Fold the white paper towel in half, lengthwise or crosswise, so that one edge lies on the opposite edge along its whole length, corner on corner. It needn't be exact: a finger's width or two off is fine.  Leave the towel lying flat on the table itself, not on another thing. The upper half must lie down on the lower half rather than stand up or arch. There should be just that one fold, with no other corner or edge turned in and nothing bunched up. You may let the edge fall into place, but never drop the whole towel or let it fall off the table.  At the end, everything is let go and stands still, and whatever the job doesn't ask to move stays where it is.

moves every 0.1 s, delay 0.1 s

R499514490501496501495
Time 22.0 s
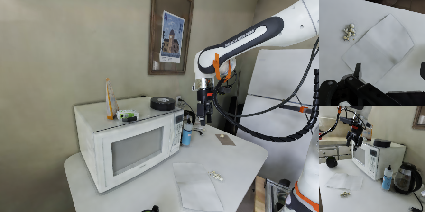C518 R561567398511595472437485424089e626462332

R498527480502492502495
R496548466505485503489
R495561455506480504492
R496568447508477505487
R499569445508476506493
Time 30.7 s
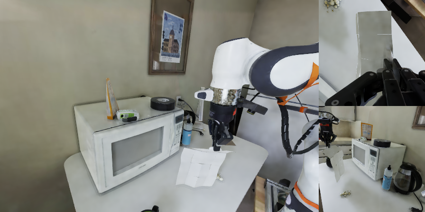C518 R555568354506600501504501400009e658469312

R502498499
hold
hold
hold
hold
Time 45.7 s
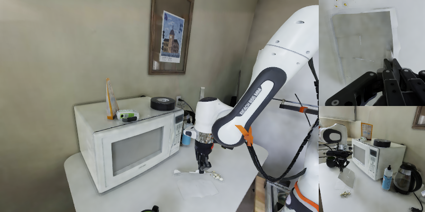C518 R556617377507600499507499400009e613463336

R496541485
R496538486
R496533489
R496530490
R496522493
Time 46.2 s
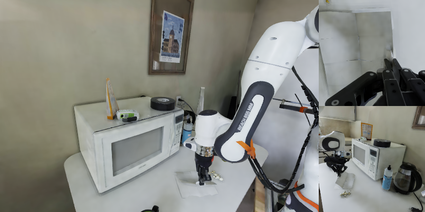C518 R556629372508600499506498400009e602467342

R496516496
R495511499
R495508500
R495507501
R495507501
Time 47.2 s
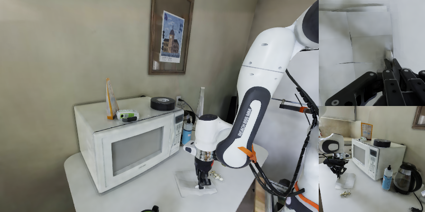C518 R556633370507600500505499400009e598469344

R498504500
R498502501
R498501502
R498501502
R499501502
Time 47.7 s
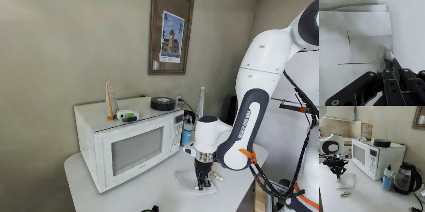C518 R556634370507600500505500400009e597469345

R499501501
hold
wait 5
R499501501500500500532
R499501501500500500532
R500500500500500500530
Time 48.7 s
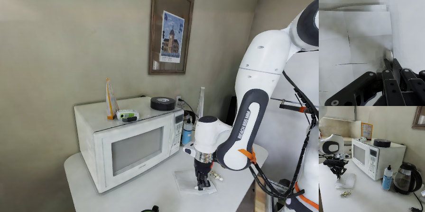C518 R555634370507600500505500400014e596470345

R500499500500500500521
R500486500500500500512
R500472500
R501452501
R502434502
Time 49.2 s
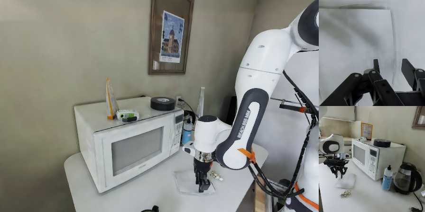C518 R555633371506600501505500400041e599469344

R503422502
R505417502
R508426500
R509437497
R510459494
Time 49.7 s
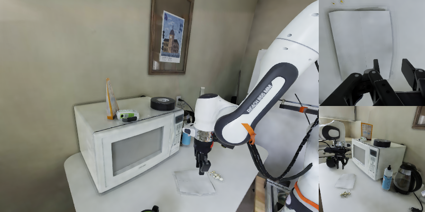C518 R553612374507600502503502400041e617462333

R509476493498498499500
R509488493497498499500
R509495492497498499500
R508496492497498499500
R508496492497498499500
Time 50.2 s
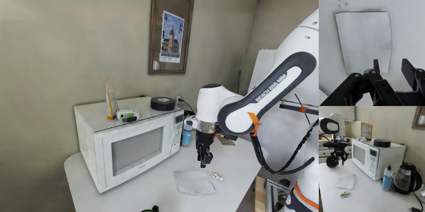C518 R553603375506600503503503400041e627461328

R508496492497498499500
R508496492497498499500
R508496492497498499500
R507496494
R506496497
R504497499
R503498500
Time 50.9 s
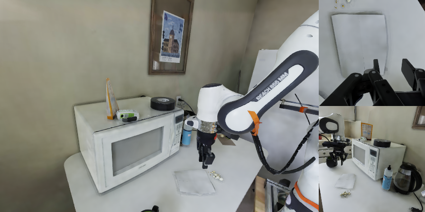C518 R554602373507600500505500400041e628461327

R503499500
R503499500
R502499500
R502499500
R502499500
R502499500
R502499500
R502499500
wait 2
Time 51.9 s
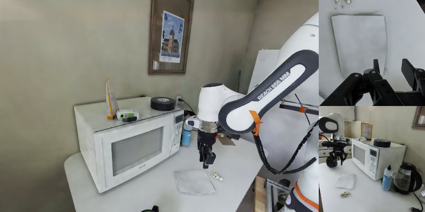C518 R555602373507600500505500400041e629461326

hold
hold
hold
hold
hold
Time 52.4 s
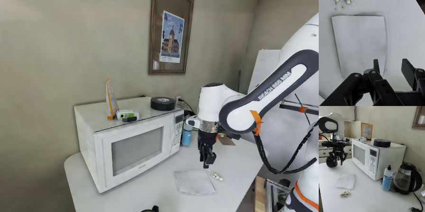C518 R555602373507600500505500400041e629461326

hold
hold
hold
hold
hold
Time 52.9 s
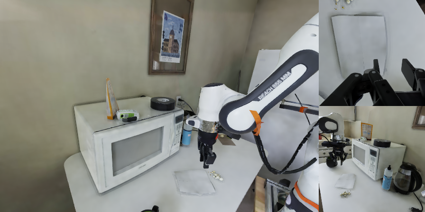C518 R555602373507600500505500400041e629461326

hold
hold
hold
hold
hold
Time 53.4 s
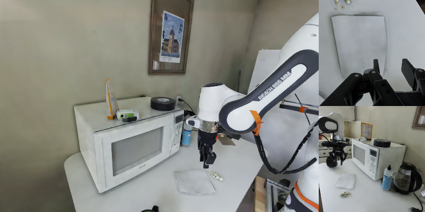C518 R555602373507600500505500400041e629461326

done
